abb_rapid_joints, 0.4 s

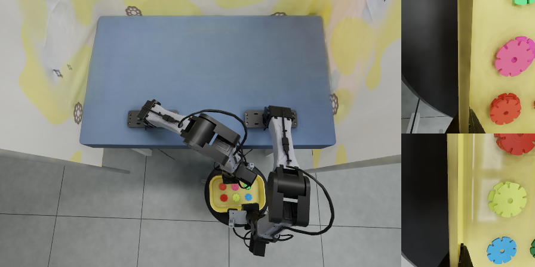R joints 173 152 86 -33 11 79, -359 -152 -194, 19 18 -97, 98 5 20, 3. L joints -121 145 69 -9 6 -34, -210 -81 -192, -15 -1 -99, -99 -6 15, 3. Camera -252 3 852, 22 4 -97, 1 -100 -4
T_ROB_R: MoveAbsJ [172.6,152.5,86.0,-32.9,10.9,79.3], vmax, fine, tool0;
T_ROB_R: g_MoveTo 3.2;
T_ROB_L: MoveAbsJ [-120.6,145.3,69.2,-8.9,6.4,-34.3], vmax, fine, tool0;
T_ROB_L: g_MoveTo 3.1;

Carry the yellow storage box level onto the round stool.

T_ROB_R: MoveAbsJ [172.6,157.1,88.7,-30.8,12.0,81.6], vmax, fine, tool0;
T_ROB_R: g_MoveTo 0.0;
T_ROB_L: MoveAbsJ [-120.5,150.8,71.3,-3.4,7.5,-32.3], vmax, fine, tool0;
T_ROB_L: g_MoveTo 0.0;
